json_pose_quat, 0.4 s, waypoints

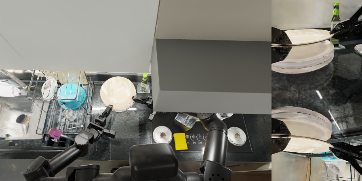R 536 48 98, 39 86 -34, 14 31 94, 6. L 472 209 98, 86 -38 -35, -32 14 -94, 6. Camera 36 54 1279, 43 -1 -90, -1 -100 1
{"right": {"position": [0.536, 0.048, 0.098], "rotation": [0.120, 0.173, 0.801, 0.561], "gripper": 0.006}, "left": {"position": [0.472, 0.209, 0.098], "rotation": [0.313, -0.448, 0.688, -0.478], "gripper": 0.006}}

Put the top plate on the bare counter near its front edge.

{"right": {"position": [0.382, 0.027, 0.105], "rotation": [0.120, 0.172, 0.800, 0.562], "gripper": 0.000}, "left": {"position": [0.318, 0.187, 0.105], "rotation": [0.313, -0.446, 0.687, -0.480], "gripper": 0.000}}
